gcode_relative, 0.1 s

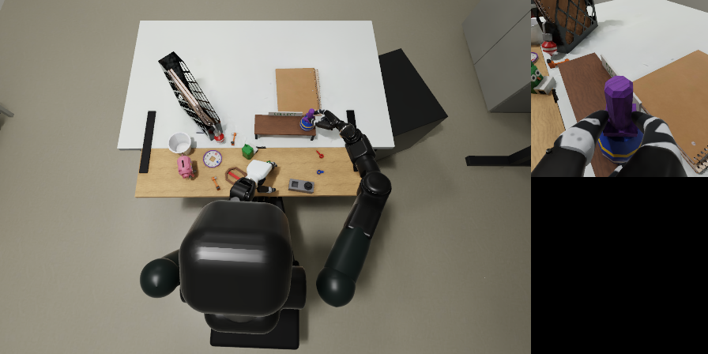R 644 -209 135, 37 80 -48, 89 -45 -6, 20, tips 7 52 210, 13 89 202, -3 55 138, -25 64 135, -47 75 136. L 397 -70 63, 6 -68 -73, 100 -2 9, 90, tips 2 21 171, 12 155 184, 25 88 133, 47 96 126, 69 107 120. Camera 31 -35 1120, 32 0 -95, 4 -100 1

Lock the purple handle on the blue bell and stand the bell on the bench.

T1 G91 G1 X-0.1 Y-0.4 Z0.1 A0.0 B0.0 C0.0 S0.0
T2 G91 G1 X0.0 Y0.0 Z0.0 A0.0 B0.0 C0.0 S94.7
